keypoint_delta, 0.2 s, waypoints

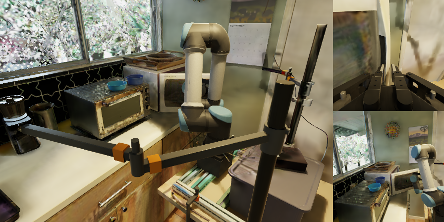R 337 475 1283, 74 38 55, 60 0 -80, 14. Camera 642, 0 42 91, 100 0 0

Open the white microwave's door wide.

R495499489504500499507500490
